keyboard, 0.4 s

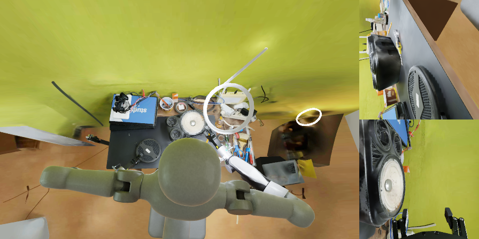R 181 1098 348, -55 15 82, -4 -99 15, 69. L -249 1269 210, 62 47 63, -32 88 -34, 67. Camera 1317, 1 93 36, 100 -1 0

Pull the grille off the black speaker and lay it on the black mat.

L> a10 s9 z2
